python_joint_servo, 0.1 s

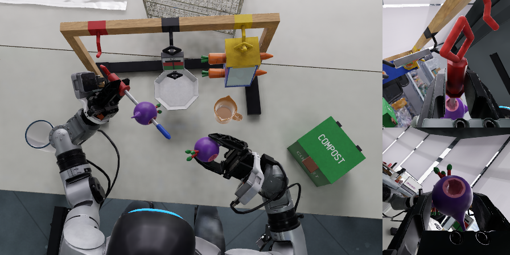R joints -15 -39 7 -18 31 -40 41, 217 -57 263, 19 85 48, 61 -49 63, 48. L joints -43 19 34 30 -90 78 -41, 337 125 242, 43 -60 67, -48 48 74, 18. Camera 86 -43 927, 24 2 -97, 10 -100 0
right.servo_j([-0.255, -0.686, 0.128, -0.322, 0.542, -0.703, 0.720])
right.gripper.move(0.048)
left.servo_j([-0.742, 0.334, 0.597, 0.517, -1.566, 1.356, -0.707])
left.gripper.move(0.018)

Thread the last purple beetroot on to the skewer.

right.servo_j([-0.289, -0.697, 0.133, -0.307, 0.578, -0.709, 0.745])
right.gripper.move(0.003)
left.servo_j([-0.743, 0.302, 0.547, 0.559, -1.591, 1.332, -0.684])
left.gripper.move(0.001)
